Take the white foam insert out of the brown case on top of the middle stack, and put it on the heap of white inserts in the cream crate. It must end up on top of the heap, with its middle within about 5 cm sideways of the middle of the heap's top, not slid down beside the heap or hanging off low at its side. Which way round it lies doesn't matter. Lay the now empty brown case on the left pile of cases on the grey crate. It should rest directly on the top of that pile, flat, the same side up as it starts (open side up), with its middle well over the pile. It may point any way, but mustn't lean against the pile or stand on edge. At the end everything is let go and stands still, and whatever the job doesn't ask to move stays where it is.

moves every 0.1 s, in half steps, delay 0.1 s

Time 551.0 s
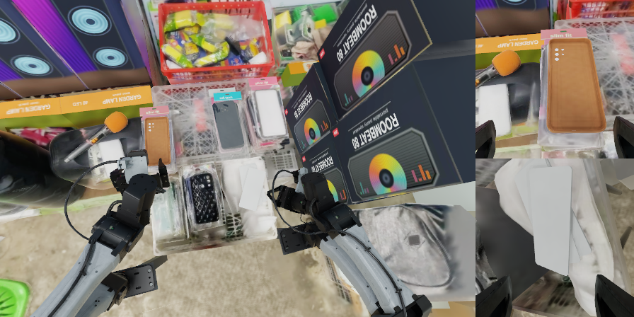C573 R556707277452582530582554483061 L453679296488556582599501513091

R496484498502496506500 L493470498506498498500
R492488499504494505500 L496472501506498498500
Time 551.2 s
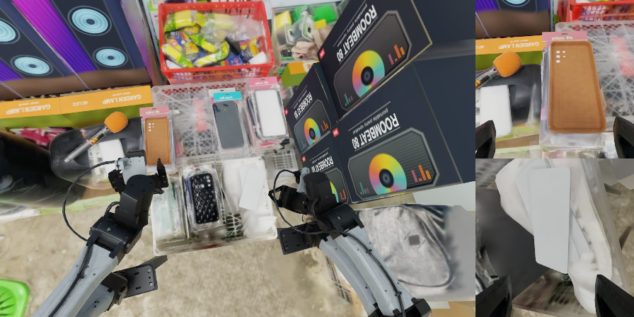C573 R557706277452582530582554483061 L453678296488555582599501514091

R492492499503496503500 L494472502506498498500
R492492499 L494472502506498498500
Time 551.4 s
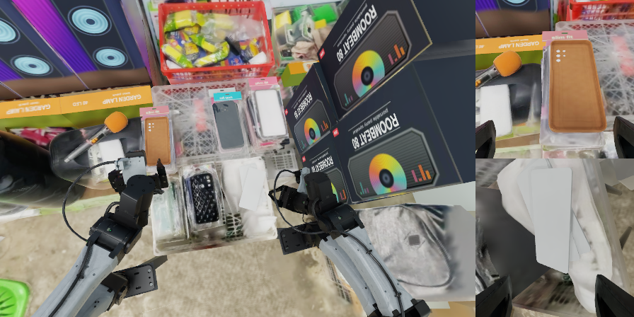C573 R557706277451582530582555483061 L453678296488556582599501514091

R494492500 L495472504506498498500
R494492500 L497470503507498499500
R494492500 L497470503507498499500
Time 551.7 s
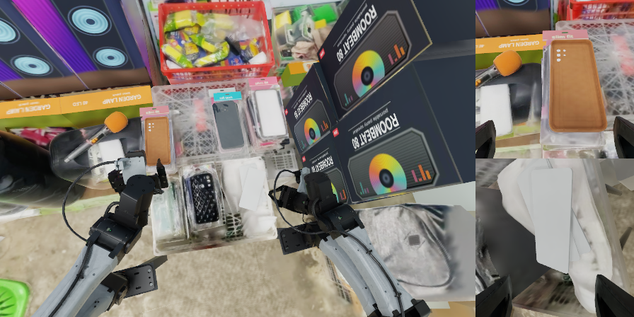C573 R557706277451582530582555483061 L453678296488556582599501514091

R494492500 L495470504507498499500
R494492500 L495470504507498499500
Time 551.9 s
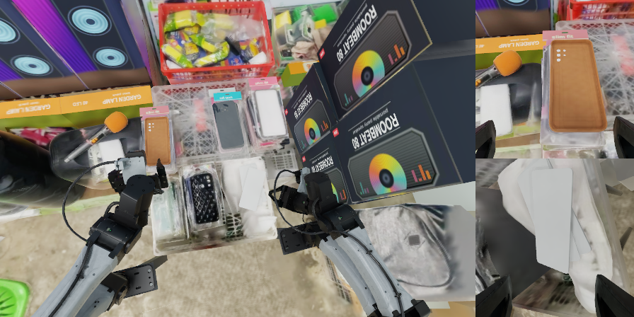C573 R557706277451582531582555484061 L453678296488556582599501514091

R494494500 L495470504507498499500
R494494500 L497472503507498499500
R494494500 L495470504507498499500
R494494500 L495472504506498498500
R494494500 L495474504506498498500
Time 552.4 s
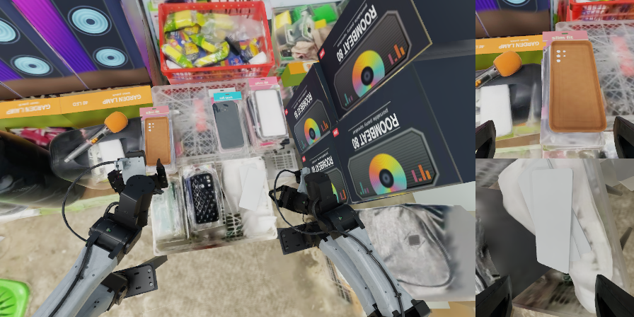C573 R557706277451582531582555484061 L453678296488556582599501514091

R494494500 L495472504507498499500
R494494500 L498472504507498499500
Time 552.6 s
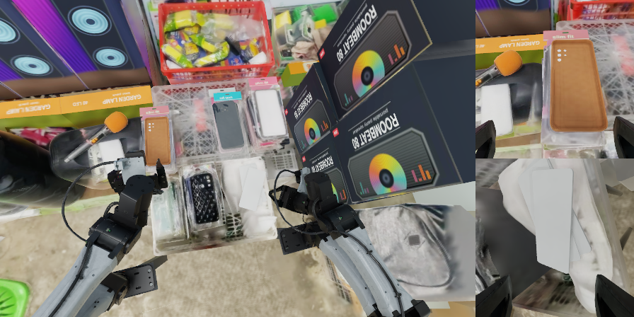C573 R557706277451582531582555484061 L453678296488556582599501514091

R494496500 L498474504507498499500
R496498498 L498474504506498498500
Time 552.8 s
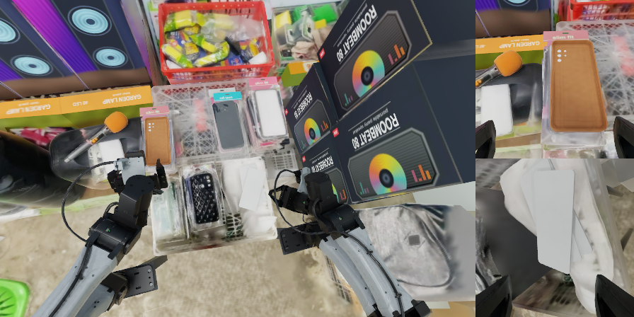C573 R557705277451581531582555484061 L453678296488556582599501514091

L498474504506498498500
L498474504507498499500
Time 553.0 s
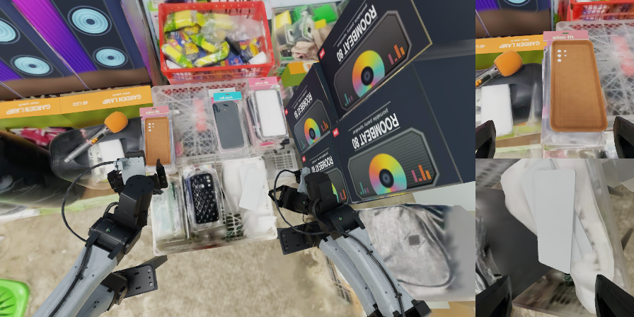C573 R557705277451581531582555484061 L453678296488556582599501514091

L498474504507498499500
L498474504506498498500
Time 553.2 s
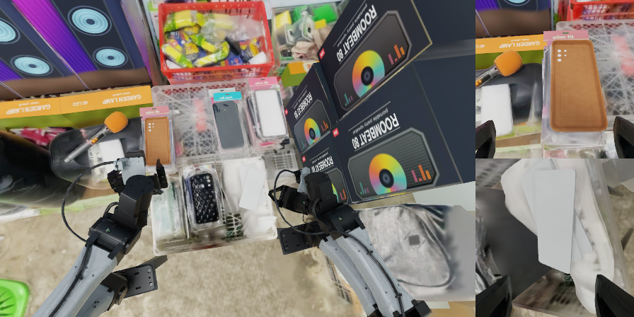C573 R557705277451581531582555484061 L453678296488556582599501514091

L498474504507498499500
L498474504507498499500
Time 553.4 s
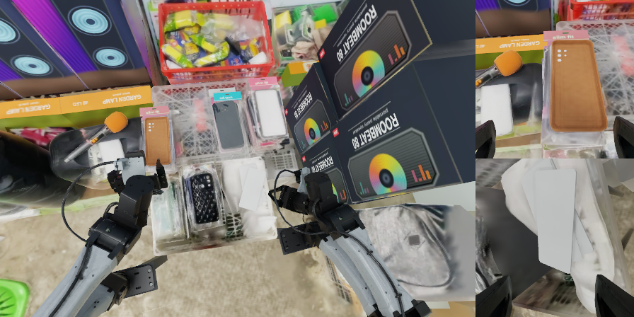C573 R556705277451581531582555485061 L453678296488556582599501514091

L498474504506498498500
L498474504506498498500
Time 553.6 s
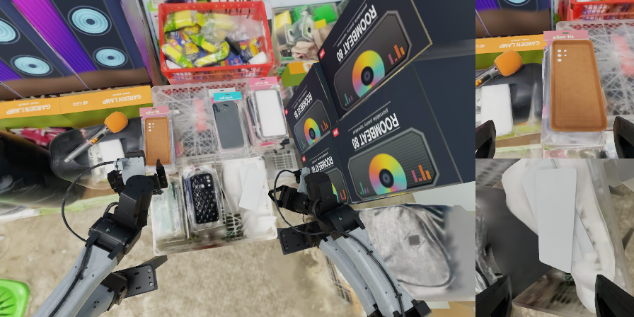C573 R556705277450581531582556485061 L453678296488556582599501514091

L498474504507498499500
L498472504507498499500
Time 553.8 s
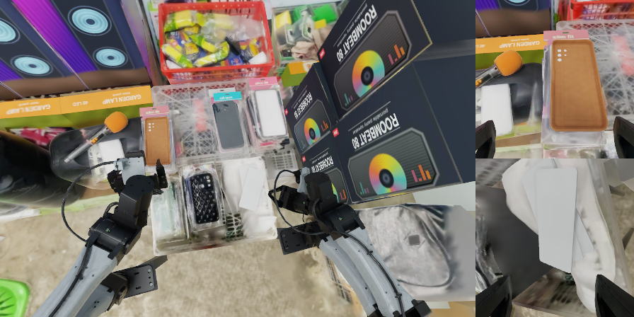C573 R556705277450581531582556485061 L453678296488556582599501514091

L498474504507498499500
L498474504507498499500
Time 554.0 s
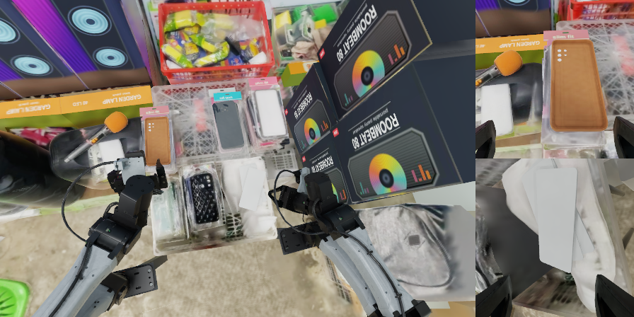C573 R556705277450581531582556485061 L453678296488556582599501514091

done
